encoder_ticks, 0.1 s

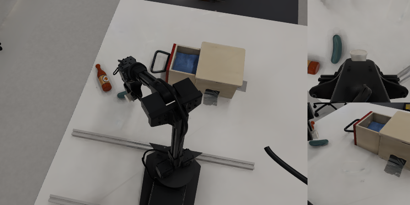R joints 42 4 32 -1 54 81, 199 175 90, -1 -2 -100, -62 -78 2, 24. Camera -197 7 867, 44 11 -89, 24 -97 0
2522,2090,2418,2031,2659,2971,24

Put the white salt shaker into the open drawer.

2346,2089,2353,2038,2716,3001,0
